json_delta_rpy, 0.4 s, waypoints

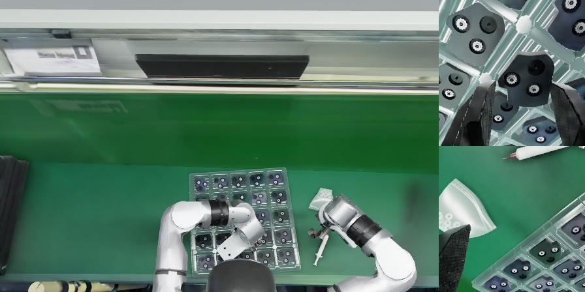R 228 -231 88, 0 0 -100, -75 67 0, 82. L 183 -24 37, -1 1 -100, 78 63 0, 40. Camera 56 31 1057, 37 2 -93, 2 -100 -1

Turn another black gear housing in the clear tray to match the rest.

{"right": {"position": {"x": 0.0, "y": 0.0, "z": -0.1}, "grip": 1.00}, "left": {"position": {"x": 4.2, "y": 3.0, "z": -0.3}, "rotation": {"roll": 0.0, "pitch": -0.2, "yaw": -32.2}, "grip": 0.41}}
